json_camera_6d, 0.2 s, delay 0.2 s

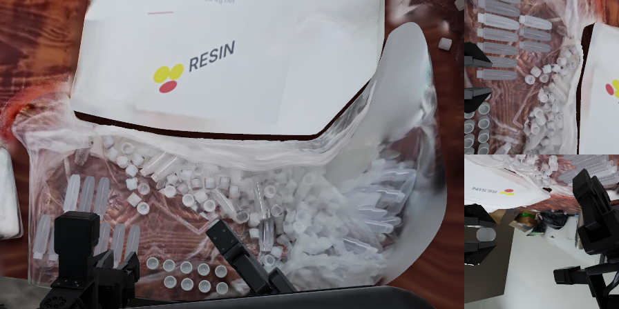R -12 104 716, -64 -75 20, -11 -16 -98, 19. L -165 158 819, 13 -24 96, 99 7 -12, 27. Camera 915, 0 -26 -97
{"right": {"position": [-0.012, 0.104, 0.716], "rotation": [-0.764, 0.645, -0.020, -0.112, -0.163, -0.980], "gripper": 0.019}, "left": {"position": [-0.165, 0.158, 0.819], "rotation": [0.035, -0.969, -0.244, 0.991, 0.065, -0.118], "gripper": 0.027}}

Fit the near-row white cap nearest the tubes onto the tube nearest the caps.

{"right": {"position": [-0.013, 0.105, 0.716], "rotation": [-0.592, 0.638, 0.493, -0.497, 0.193, -0.846], "gripper": 0.006}, "left": {"position": [-0.163, 0.167, 0.829], "rotation": [0.086, -0.970, -0.226, 0.995, 0.095, -0.031], "gripper": 0.027}}
